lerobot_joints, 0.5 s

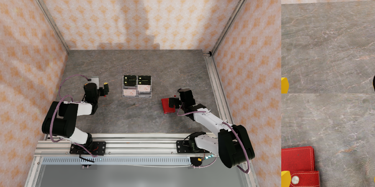R joints 18 65 24 -11 10 14, 274 -245 64, 63 2 -77, 1 -100 -2, 93. L joints -4 87 23 39 -11 -4, 382 283 93, 90 7 -43, 6 -100 -4, 93. Camera -160 1 943, 49 0 -87, -1 -100 0
{"right_j1.pos": 18.0, "right_j2.pos": 64.9, "right_j3.pos": 24.0, "right_j4.pos": -10.8, "right_j5.pos": 10.0, "right_j6.pos": 14.4, "right_grip.pos": 100, "left_j1.pos": -4.1, "left_j2.pos": 86.5, "left_j3.pos": 23.1, "left_j4.pos": 38.6, "left_j5.pos": -11.2, "left_j6.pos": -3.6, "left_grip.pos": 100}

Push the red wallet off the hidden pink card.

{"right_j1.pos": 30.4, "right_j2.pos": 62.2, "right_j3.pos": 31.0, "right_j4.pos": -30.9, "right_j5.pos": 13.8, "right_j6.pos": 22.3, "right_grip.pos": 100, "left_j1.pos": -4.1, "left_j2.pos": 86.5, "left_j3.pos": 23.1, "left_j4.pos": 38.6, "left_j5.pos": -11.2, "left_j6.pos": -3.6, "left_grip.pos": 100}
